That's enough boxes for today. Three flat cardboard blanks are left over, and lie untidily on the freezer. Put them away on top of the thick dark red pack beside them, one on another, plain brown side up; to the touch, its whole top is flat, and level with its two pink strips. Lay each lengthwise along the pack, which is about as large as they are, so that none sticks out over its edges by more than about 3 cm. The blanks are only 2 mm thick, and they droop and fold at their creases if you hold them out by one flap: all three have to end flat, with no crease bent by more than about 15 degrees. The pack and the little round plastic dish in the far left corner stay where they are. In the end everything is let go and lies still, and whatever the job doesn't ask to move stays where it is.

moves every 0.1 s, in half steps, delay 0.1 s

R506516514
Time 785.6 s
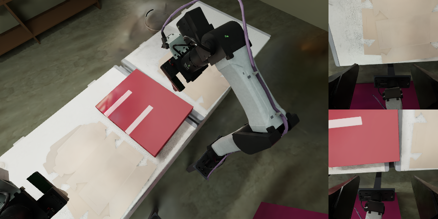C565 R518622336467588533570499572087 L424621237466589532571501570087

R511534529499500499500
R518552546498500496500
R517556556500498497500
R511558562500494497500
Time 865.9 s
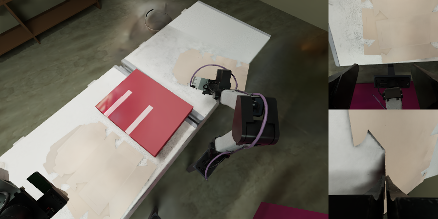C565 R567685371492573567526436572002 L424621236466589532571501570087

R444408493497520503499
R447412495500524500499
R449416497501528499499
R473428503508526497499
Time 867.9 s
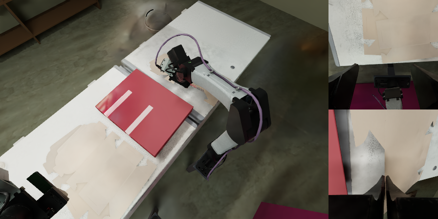C565 R528663364500586550550456575002 L424621236466589532571501570087

R499468518513510495499
R506472517514508494499
R511472518514506494499
R512472519514506494499
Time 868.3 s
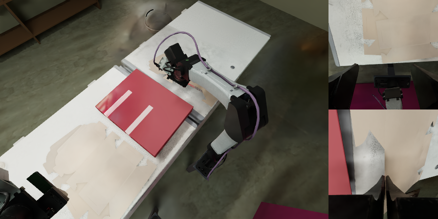C565 R526663364501587550552457574002 L424621236466589532571501570087

R512472519515504492499
R512474519515504492499
R511474521514504494499
R507476520513502495499
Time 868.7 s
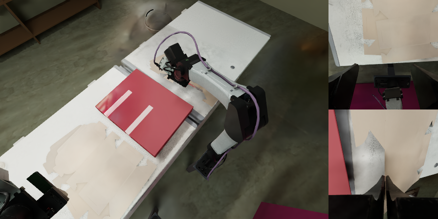C565 R528662365503586551552455573002 L424621236466589532571501570087

R502480515510500498499
R500488511508500500498
R499492507
R497492506
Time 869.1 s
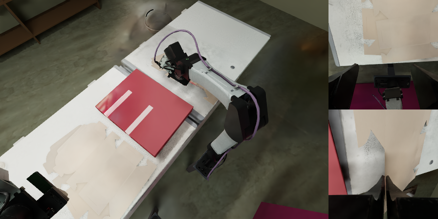C565 R528660366506584553552452571002 L424621236466589532571501570087

R496494504
R496496502
hold
hold
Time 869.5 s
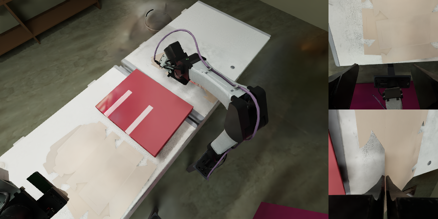C565 R528660367505584555552451570002 L424621236466589532571501570087

hold
R501500496
R501500496
R501502496
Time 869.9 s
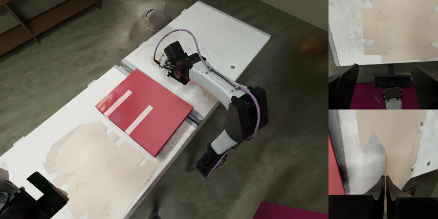C565 R528659367504583556552451570002 L424621236466589532571501570087

R501504496
R501506496
R503506497
R488504489
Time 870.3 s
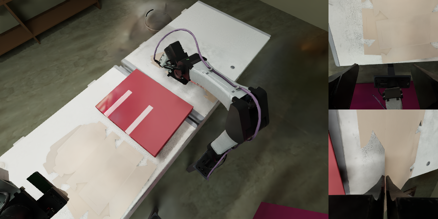C565 R528659367504583556552451570002 L424621236466589532571501570087

R474502484494500500499
R449500470
R436498463493504502498
R452498472494508500499
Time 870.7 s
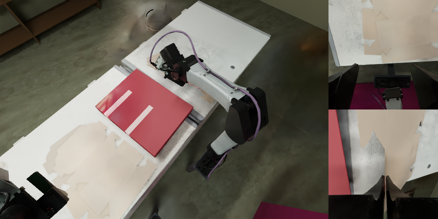C565 R520658363501583556549451572002 L424621236466589532571501570087

R454500474494512500498
R449506470491514498499
R465508476493514496499
R455510469493512496499
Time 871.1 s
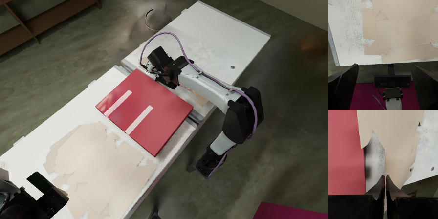C565 R509657358499583555550453573002 L424621236466589532571501570087

R453510462493512496499
R465510473493514496499
R459512465493512496499
R458514457493514496499
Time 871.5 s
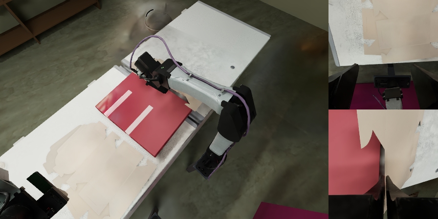C565 R502656353498584554550454573002 L424621236466589532571501570087

R469514466493514496498
R464516456493512496499
R461518451491512495499
R473518462493512493499
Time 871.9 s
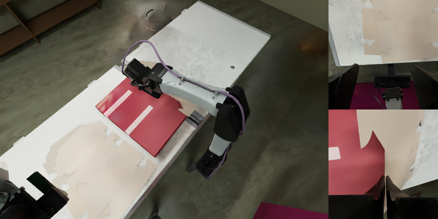C565 R495656347498584554552455573002 L424621236466589532571501570087

R467522453493512493499
R468524446493514493499
R477524457493514493499
R470526450493512493499
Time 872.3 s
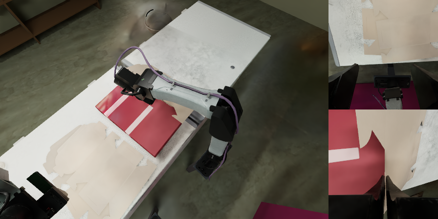C565 R488657339499584554552454572002 L424621236466589532571501570087

R462530441490512496498
R468530449490512496499
R462534441489512498499
R461534439489514498499
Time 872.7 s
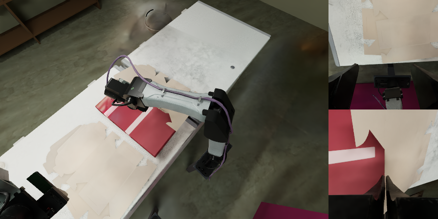C565 R482659332498584554552455573002 L424621236466589532571501570087

R468530452490514496499
R464534445491512498499
R465536443491514498499
R470532453493514496499
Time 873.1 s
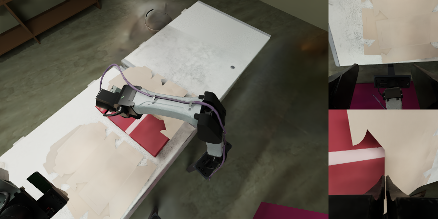C565 R476661324498585552552456573002 L424621236466589532571501570087

R471532455493514496499
R477530460496514496499
R480530465496514496499
R483530468495512493499
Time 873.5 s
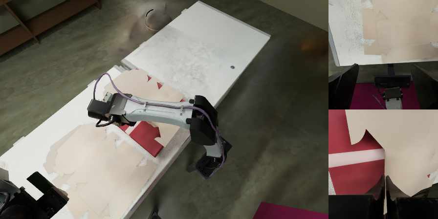C565 R470663317497586551553458573002 L424621236466589532571501570087

R488528475495512493499
R493526480497512492499
R495524482497510492499
R495524482497510492499
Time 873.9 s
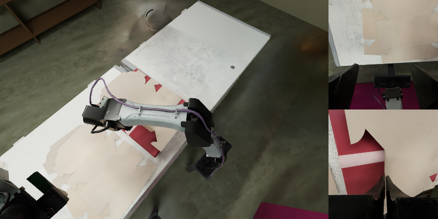C565 R467664314497586551555459573002 L424621236466589532571501570087

R496526483497510492499
R498526482498510490499
R501526487498510490499
R502524491498508490499
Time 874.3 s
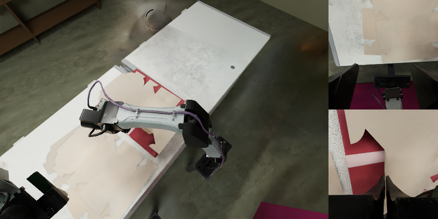C565 R465665312497586551555459573002 L424621236466589532571501570087

R507522495498508490499
R507520498498508490499
R507520498498508490499
R507520498498508490499
R508520497498508490499
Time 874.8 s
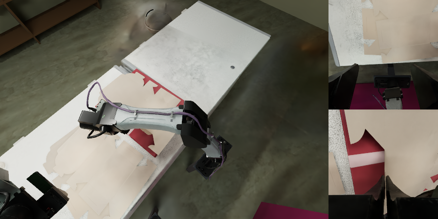C565 R465666312498586550555459573002 L424621236466589532571501570087

R510512498498506493498
R510504498498504496498
R511500500
R508498500
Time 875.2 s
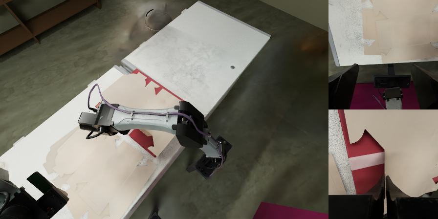C565 R465667312501587550557458571002 L424621236466589532571501570087

R506498500
R506498500
R504498501
hold
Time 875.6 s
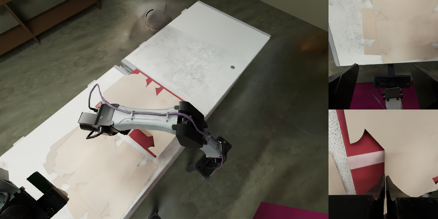C565 R466667312502587550557458571002 L424621236466589532571501570087

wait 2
R501502499500494500499
R504504498500492500498
R504510498500492500499
R500512500501492501499
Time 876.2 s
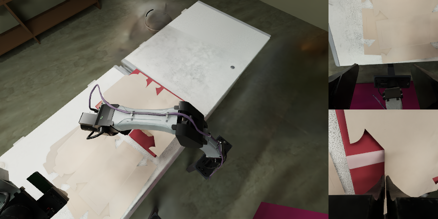C565 R467669312503587550555457572002 L424621236466589532571501570087

R497504500502494504499
R494498500500496506499
R494494500500496506499
R494492500500496506498
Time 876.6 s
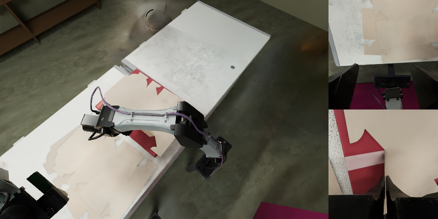C565 R467670312504587550554456572002 L424621236466589532571501570087

R494492500500496506499
R494492500500496506498
R494492500500496506498
R493492499500496506499
R493494499500498506499
R494496500
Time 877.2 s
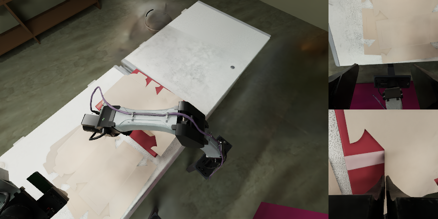C565 R467670312502587550553457573002 L424621236466589532571501570087

R497496497
hold
hold
hold
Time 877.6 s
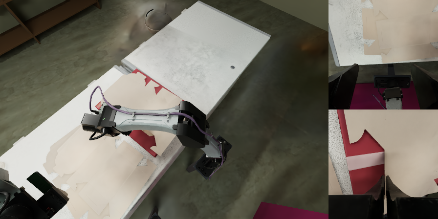C565 R466670311500587550553458573002 L424621236466589532571501570087

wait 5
R501500501500500500531
R501500501500500500531
R501500501500500500522
R501504501
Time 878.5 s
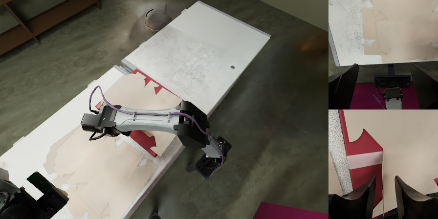C565 R466669311500587550554458573032 L424621236466589532571501570087

R501506501
R501506501
R492494500
R483482498500504500500
R480464490497504500508
R482458481496502499508
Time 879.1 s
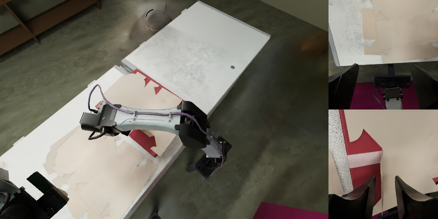C565 R463662311495586551556460573037 L424621236466589532571501570087

R502482472483502501513
R518506465469502504508
R525516464459502512513
R521504465458502522509
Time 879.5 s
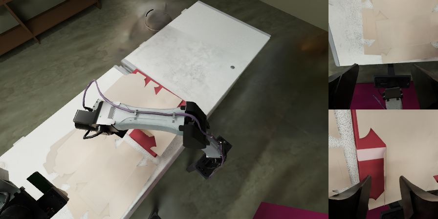C565 R466662307496591542555467577050 L424621236466589532571501570087

R502490477466502528505
R491490481470502530506
R488500481471500525506
R493506480470498524500
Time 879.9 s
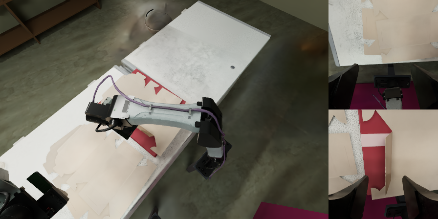C565 R469660304486595529560484579061 L424621236466589532571501570087

R489502485475498518500
R486500492477498519500
R481500497477498522500
R486502498481496518500
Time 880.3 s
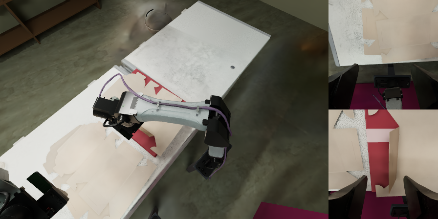C565 R470662303480596520562497579061 L424621236466589532571501570087

R484498499486496515500
R479494497492494512500
R481496497493496510500
R486498498495496509500
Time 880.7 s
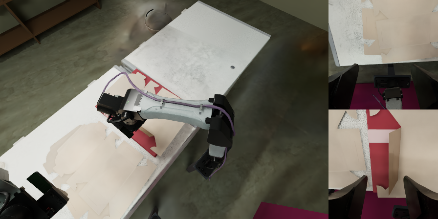C565 R470662303477596516562501579061 L424621236466589532571501570087

R486498498496496507500
R490496499497498506500
R492496500
R496496502
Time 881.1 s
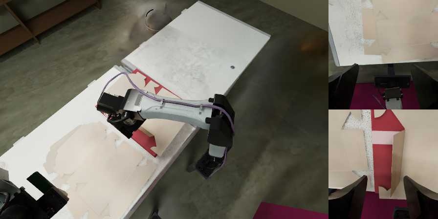C565 R469662303475596515561504579061 L424621236466589532571501570087

R497498503
R499498501
hold
hold
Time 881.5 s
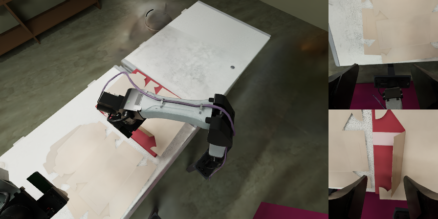C565 R469662303474595515561504579061 L424621236466589532571501570087

hold
R515506487
R530516470
R535526464
R527528468
R503532476
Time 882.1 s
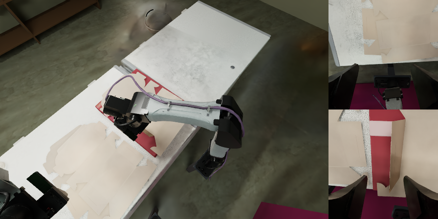C565 R474664299474596514560505580061 L424621236466589532571501570087

R492536482
R484534479
R479532475
R479538475
